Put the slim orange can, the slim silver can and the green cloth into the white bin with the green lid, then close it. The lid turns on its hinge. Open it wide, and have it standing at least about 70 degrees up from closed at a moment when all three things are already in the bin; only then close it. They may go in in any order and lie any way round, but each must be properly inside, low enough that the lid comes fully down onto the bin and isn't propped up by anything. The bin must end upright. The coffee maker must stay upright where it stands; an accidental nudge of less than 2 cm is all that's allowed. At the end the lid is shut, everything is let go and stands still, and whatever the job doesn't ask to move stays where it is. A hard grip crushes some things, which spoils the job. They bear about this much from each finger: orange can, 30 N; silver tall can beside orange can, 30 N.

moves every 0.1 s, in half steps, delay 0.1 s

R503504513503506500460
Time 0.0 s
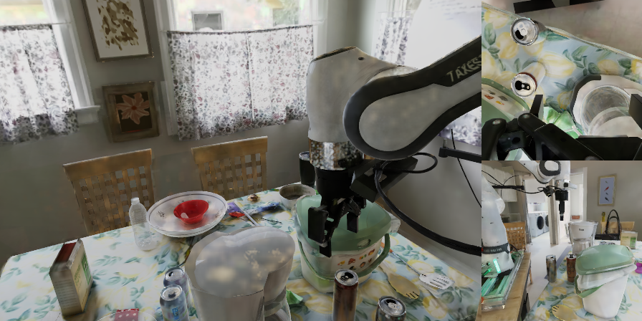C522 R540597370508600500425506435087e631488313

R508506525506512502460
R521518556515526504460
R533528588523538506460
R551540608530546507460
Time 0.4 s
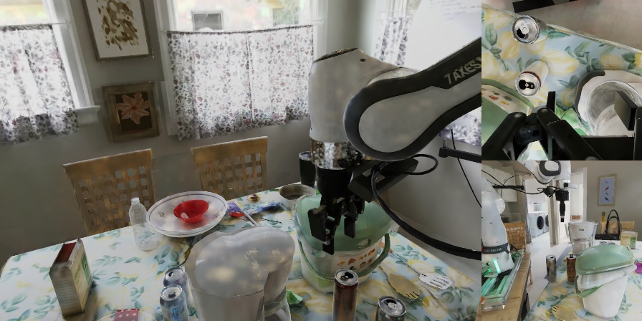C522 R541598374507600502420507440058e631488312

R561546614535548505460
R569554610537546502460
R573558606538544501467
R578566597540540499477
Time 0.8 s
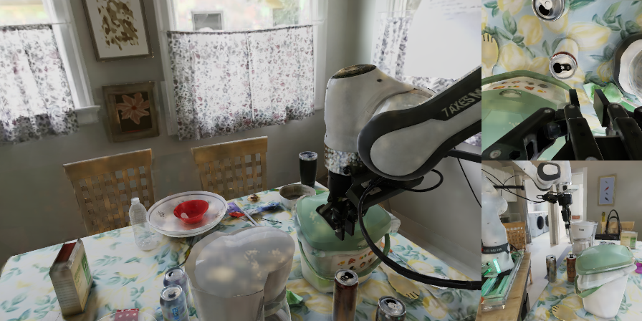C522 R550604391507598516408512462017e628488311

R583570591540536499488
R582570576537530497500
R578566565532524496500
R564558551528518495500
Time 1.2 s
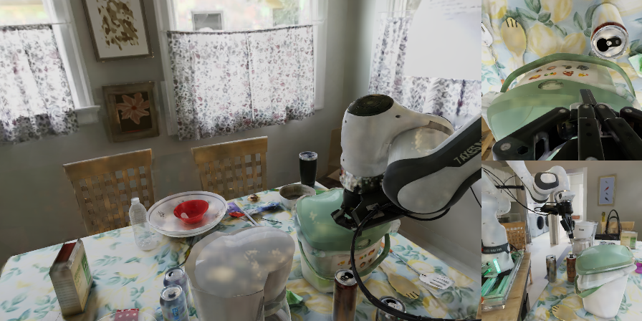C522 R563614404513593534403520483000e621488312

R552550541522514495500
R535536527515508497500
R523526519511506499500
R511514512507502501500
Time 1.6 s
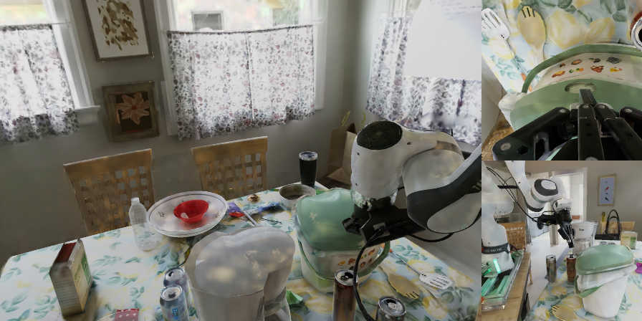C522 R571621410519589543403524492000e614487315

R502506507
R499502504
hold
hold
